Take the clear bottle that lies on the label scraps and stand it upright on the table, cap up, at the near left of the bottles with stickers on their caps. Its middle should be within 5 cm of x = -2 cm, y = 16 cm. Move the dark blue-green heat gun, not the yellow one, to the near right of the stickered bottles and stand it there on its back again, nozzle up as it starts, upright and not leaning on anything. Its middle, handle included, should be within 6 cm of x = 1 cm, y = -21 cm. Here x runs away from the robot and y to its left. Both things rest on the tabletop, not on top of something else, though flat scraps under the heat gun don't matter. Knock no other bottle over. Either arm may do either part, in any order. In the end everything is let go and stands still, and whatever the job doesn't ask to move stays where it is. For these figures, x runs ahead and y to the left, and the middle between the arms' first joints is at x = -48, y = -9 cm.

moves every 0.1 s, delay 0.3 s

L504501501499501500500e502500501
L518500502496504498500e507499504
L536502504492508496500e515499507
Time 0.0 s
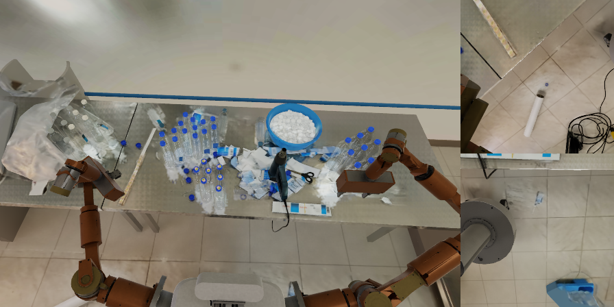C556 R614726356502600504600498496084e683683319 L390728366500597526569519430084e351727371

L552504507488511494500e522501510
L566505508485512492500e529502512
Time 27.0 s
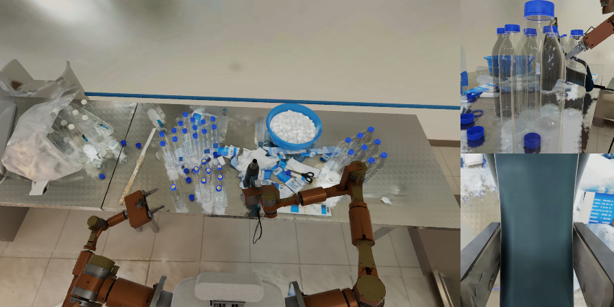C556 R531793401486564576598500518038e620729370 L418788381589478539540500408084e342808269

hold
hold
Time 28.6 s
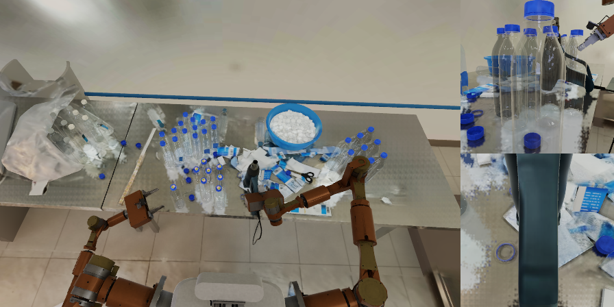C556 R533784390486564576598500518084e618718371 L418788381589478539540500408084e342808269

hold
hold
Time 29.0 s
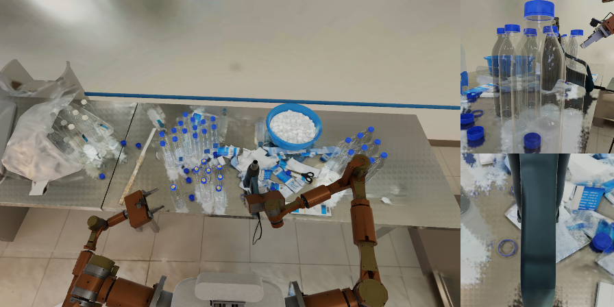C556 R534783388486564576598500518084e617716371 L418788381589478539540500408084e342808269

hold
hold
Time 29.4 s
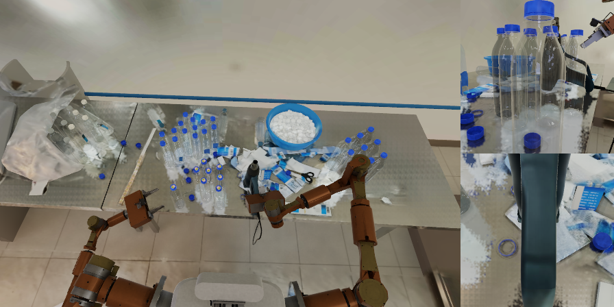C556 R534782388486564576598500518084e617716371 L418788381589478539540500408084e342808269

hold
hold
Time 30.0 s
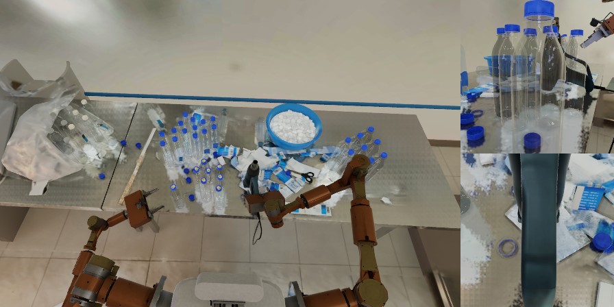C556 R534782388486564576598500518084e617716371 L418788381589478539540500408084e342808269

done
